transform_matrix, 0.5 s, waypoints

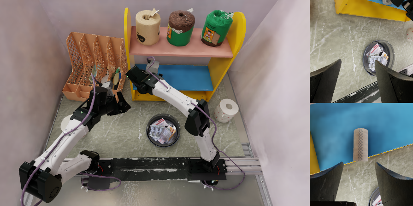R 406 1 197, 78 -25 -57, -30 -95 0, 66. L 257 145 195, 67 -45 -59, -11 -85 51, 69. Camera -175 24 944, 52 -5 -85, -2 -100 4
right matrix: 0.543 -0.300 0.784 0.406 -0.169 -0.954 -0.248 0.001 0.823 0.002 -0.568 0.197; gripper: 0.066
left matrix: 0.733 -0.111 0.671 0.257 0.278 -0.851 -0.445 0.145 0.620 0.513 -0.593 0.195; gripper: 0.069

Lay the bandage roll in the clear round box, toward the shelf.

right matrix: 0.487 -0.287 0.825 0.432 -0.136 -0.958 -0.253 -0.006 0.863 0.011 -0.506 0.195
left matrix: 0.733 -0.111 0.671 0.257 0.279 -0.851 -0.445 0.145 0.620 0.513 -0.593 0.195; gripper: 0.067
